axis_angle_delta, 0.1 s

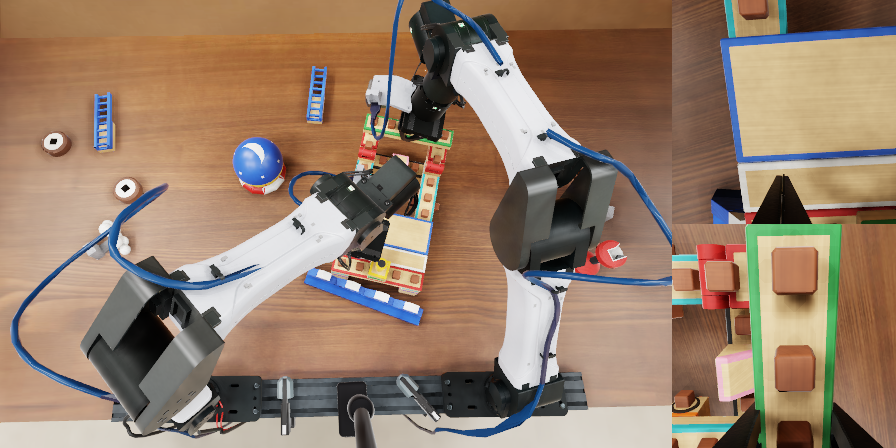R 450 -114 109, 6 15 -99, 97 -24 2, 31. L 255 -5 89, 16 -5 -99, -31 -95 -1, 0. Camera 61 29 780, 30 -1 -95, -2 -100 0

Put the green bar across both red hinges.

right position: -0.1 0.0 -0.7; rotation: -0.43 0.90 0.03 1.2; gripper: 0.0
left position: 0.0 0.0 0.0
